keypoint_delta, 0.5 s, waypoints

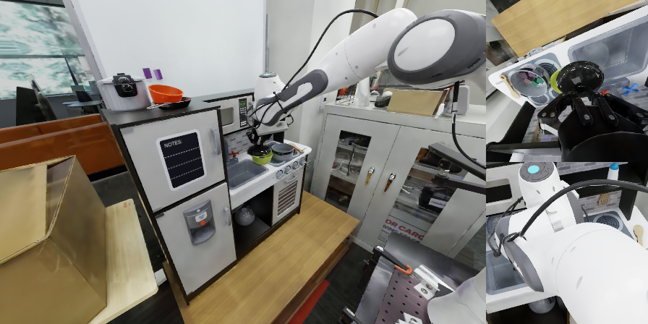R 61 355 823, -8 95 31, -95 2 -31, 29. Camera 479, -3 48 88, 100 5 0

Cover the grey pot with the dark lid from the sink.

R610498569462500493518497511
